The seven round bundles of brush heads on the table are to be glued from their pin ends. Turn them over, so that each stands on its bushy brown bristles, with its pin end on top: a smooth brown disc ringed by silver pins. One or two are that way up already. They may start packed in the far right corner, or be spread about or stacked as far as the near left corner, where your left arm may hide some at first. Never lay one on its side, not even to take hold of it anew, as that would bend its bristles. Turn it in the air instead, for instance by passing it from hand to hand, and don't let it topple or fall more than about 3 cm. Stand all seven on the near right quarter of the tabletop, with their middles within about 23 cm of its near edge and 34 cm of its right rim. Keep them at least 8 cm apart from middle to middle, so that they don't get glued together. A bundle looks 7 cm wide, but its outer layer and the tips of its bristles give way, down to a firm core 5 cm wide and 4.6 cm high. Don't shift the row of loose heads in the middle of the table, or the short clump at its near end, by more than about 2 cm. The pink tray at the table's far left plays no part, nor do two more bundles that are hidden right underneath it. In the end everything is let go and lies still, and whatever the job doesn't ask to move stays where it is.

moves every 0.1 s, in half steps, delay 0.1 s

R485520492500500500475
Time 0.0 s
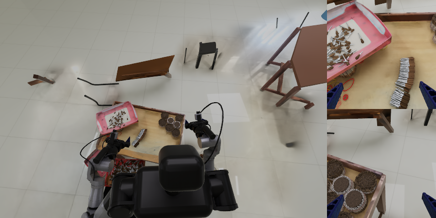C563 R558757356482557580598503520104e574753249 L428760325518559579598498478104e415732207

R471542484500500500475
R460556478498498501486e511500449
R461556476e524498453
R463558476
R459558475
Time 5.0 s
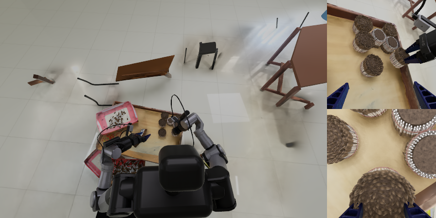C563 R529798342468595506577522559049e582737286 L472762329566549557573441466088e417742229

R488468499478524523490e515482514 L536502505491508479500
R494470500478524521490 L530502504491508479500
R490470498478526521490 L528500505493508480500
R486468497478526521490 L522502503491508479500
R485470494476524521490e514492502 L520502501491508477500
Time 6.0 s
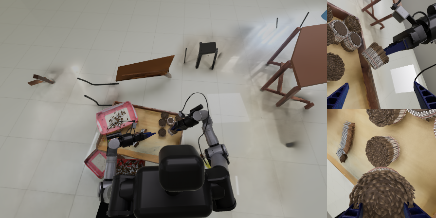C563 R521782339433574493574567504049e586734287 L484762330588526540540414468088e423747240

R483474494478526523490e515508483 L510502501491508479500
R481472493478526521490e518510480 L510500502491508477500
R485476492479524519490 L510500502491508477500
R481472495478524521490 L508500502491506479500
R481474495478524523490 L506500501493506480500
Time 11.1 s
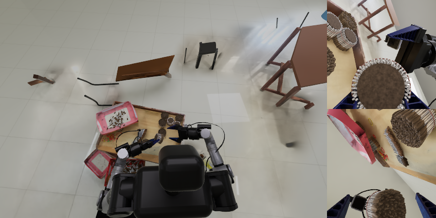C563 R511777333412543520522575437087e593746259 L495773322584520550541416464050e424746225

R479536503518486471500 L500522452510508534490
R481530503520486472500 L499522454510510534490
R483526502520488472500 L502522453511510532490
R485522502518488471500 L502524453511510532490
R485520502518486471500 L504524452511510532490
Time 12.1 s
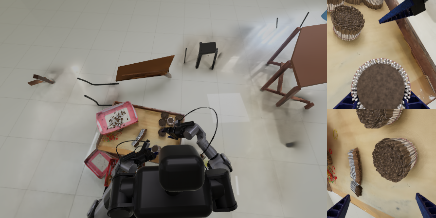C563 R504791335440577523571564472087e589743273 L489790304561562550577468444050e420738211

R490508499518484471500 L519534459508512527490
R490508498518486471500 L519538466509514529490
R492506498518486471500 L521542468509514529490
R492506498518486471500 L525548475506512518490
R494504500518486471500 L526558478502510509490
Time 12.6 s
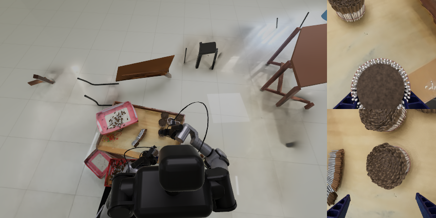C563 R503794335459586530588546490087e584741279 L488801299543574552579498439050e430741205

R492504498518486471500 L521546483501508502490
R494504499518486471500 L523530483501508496490
R492504498517486473500 L522512487500508494527
R494504499518486471500 L522502487500508494527
R496506499516486471500 L519496488501506496519
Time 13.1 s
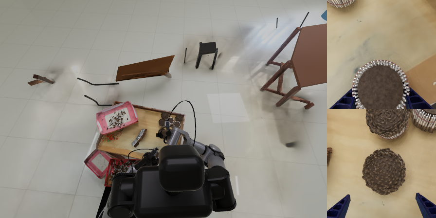C563 R502795336479589542598519509087e576739285 L489809298541575552578501437073e433741204

R496506499516488471500 L518498486501506496500
R498508501514490477500 L511480474499506496500
R494508499510492484500 L503464464500506494500
R500506500504498493500 L490460466
Re502486517 L491464471
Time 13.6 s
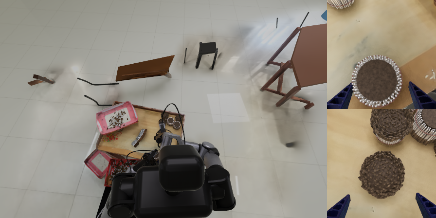C563 R501797336491587549598501517087e569738288 L487804294542575552577501437075e430738201

Re505482520 L494470474
R501498504 L500478477
L501482480
L502482482
L504484483
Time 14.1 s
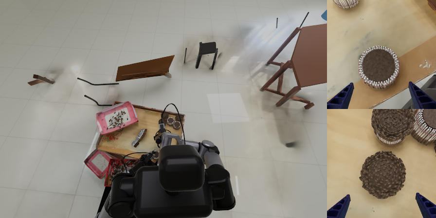C563 R501796336491587549599501517087e569736290 L484799291542574552577501437075e427733197

Re504484516 L506488485
Re506484518 L508490485
L507490487
L507490487
L508492485
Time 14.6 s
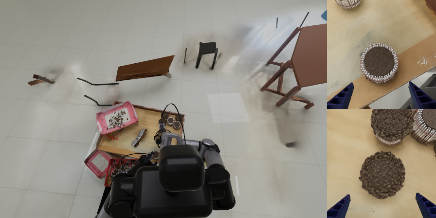C563 R502796336491587549599501517087e570734292 L482797289542574552577501437075e426731196

L509494488
L511494490
Re503488511 L510496492
Re504490509 L511498490
L512498493
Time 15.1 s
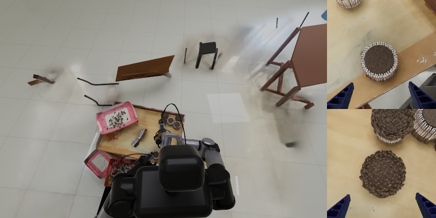C563 R501797336491587549599501517087e570733293 L482796288542574552577501437075e425730195

L512498493
L510498494
L505498497
hold
hold
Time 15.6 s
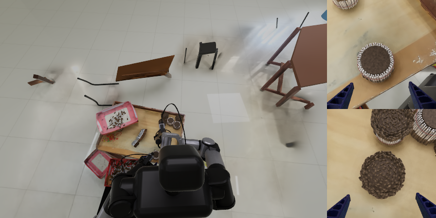C563 R501797336491587549599501517087e570733293 L483796287543574551577500436075e424729195

hold
R499522512 L481484493
R498544524500498498500 L460470488
R499554527 L440474499
R497554526 L433482512
R498544522 L429490521501500502512
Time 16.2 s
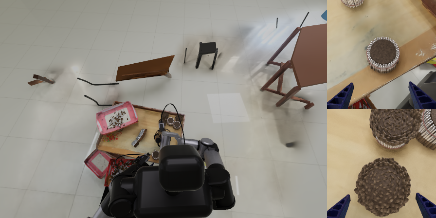C563 R501805341491586549598500518087e568733293 L475791286544574551576499435075e416722195

R499534518 L428494523501500502512
R498518508500500498460 L433494528498500501507
R500508502500500498460 L435490535496500499500
R498500500500500500464 L458478551488500491500
R500500502500500500483e501490511 L477474558479498484500
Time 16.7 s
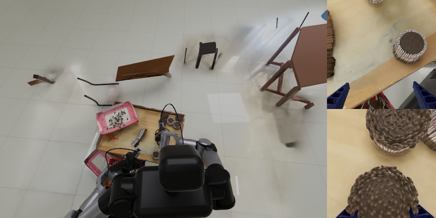C563 R500811343492587549598499518052e566734292 L460788293547574548576494435087e401712206

R498500501500500500490e501488513 L503468563478498480500
R500500502500500500490 L516470558475498477500
R500480500499504506490 L530470553473498475500
R500458500496506509490 L534470552475496475500
R498454500491512520490 L540470547475496475500
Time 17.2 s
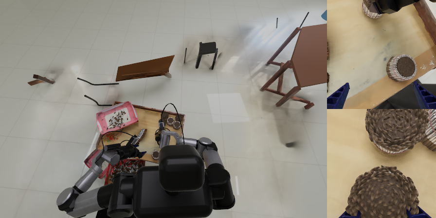C563 R501808343491587548599502516049e567733293 L464781306562572532573464442087e392712229

R496460499487516528490 L543470548476494473500
R501466496484518531490 L543470548476494473500
R497464495484518531490 L545470549476494473500
R499464496484518531490 L544470546480492472500
R498462493486518531490 L541472543482492473500
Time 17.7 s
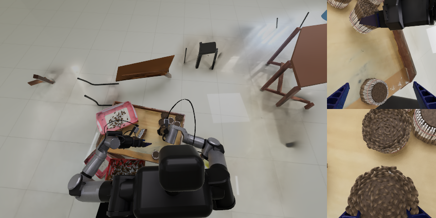C563 R501798343474588539596529498049e578732292 L477772318578559520561433458087e397721246

R500462494486520531490 L534478536482494473500
R496464491484518531490 L529480532484494473500
R498464491484518531490 L524484527486492474500
R500462492484518531490 L521486522488492474500
R501462490484518531490 L518488519490492475500
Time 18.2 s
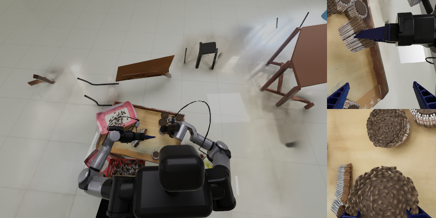C563 R501789341458584534584550480049e587733287 L484767324589543518546416471087e403728252

R500462492484520531490 L514488518490494473500
R499464489484520531490 L511490515493494471500
R499464489484518531490e521516464 L509492515494492474500
R499464487483518533490e518518461 L508494510496494474500
R499462489483518533490 L506496508499496473500
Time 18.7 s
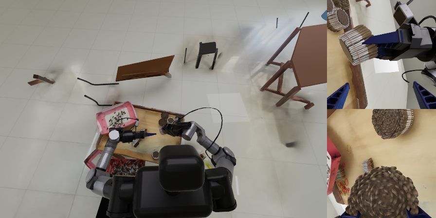C563 R502780339440573532560568457049e595737278 L488764328596519521524405478087e411736253

R499462487482518530490 L506496508499496473500
R499462489482518530490 L506494510499496473500
R499464489483518533490 L506494510498496475500
R501468490483518533490 L504496509500496475500
R499470489484518531490 L504496507500498484500
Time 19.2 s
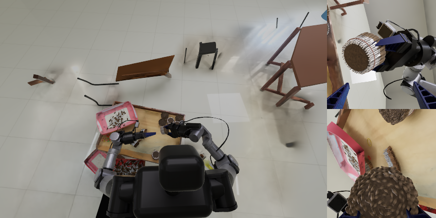C563 R504771337427559533531573439049e599740268 L489763329597497524502402478087e418742254

R496470491484518531490 L506496508500500492500
R492480492489510520490 L505494505
R494484492489508520490 L501496502
R493476494488512524490 L500498502
R495484495489510520490e487516470
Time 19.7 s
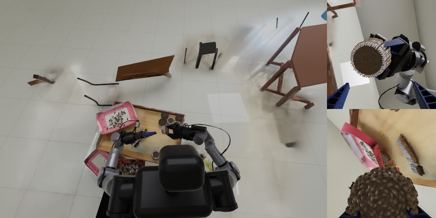C563 R504767337421549537511571430049e600743260 L490762330597493524499402478087e421743256

R491482494492506516490e487512478
R493484494492506515490
R493484494493506513490
R491484494493504513490
R491482494493504513490
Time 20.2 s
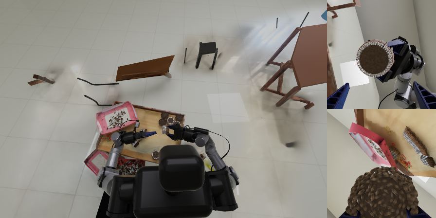C563 R505764336419542540498567426049e598745254 L490762330597493524498402478087e421743256

R493484496495504511490
R491488496496502507490
R491492496
R491492496
R491494496
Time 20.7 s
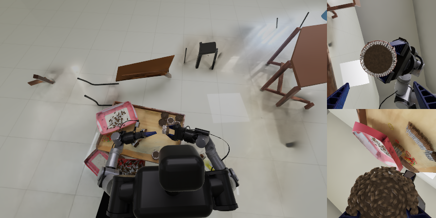C563 R505763336418539542493565424049e597746252 L490762331597493524498402478087e421743256

R490494498
R492494498
R496498499
hold
hold
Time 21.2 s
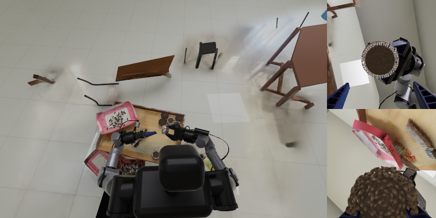C563 R504762335417539541493564424049e597746252 L490762331597493524498402478087e422743258

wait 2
L527500509498504500500
L551498519498508500500
L565496521500512502500
L564498516499512504500
L559500511499510504487
L556500508500510502487
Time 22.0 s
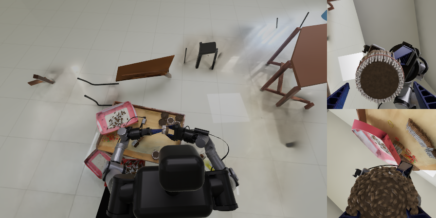C563 R504762335417539541493564424049e597746252 L504761335599494515497402479082e427743265

L532502504500506502460
L510502501500502502463
L498504500500500502476
L499502498500500500491
L499502498500500500491
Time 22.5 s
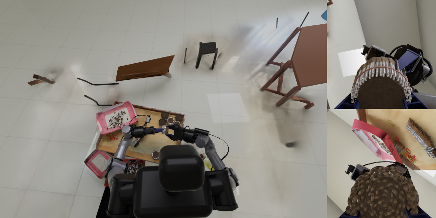C563 R504762335417538541493564424049e597746252 L508761335599495513497402479048e430743269

L499502498498500500491
R500500500500500500540
R502500500500500500540
R502498500500500500529
R500498498500500500509
R522490487 L479504495501502502490
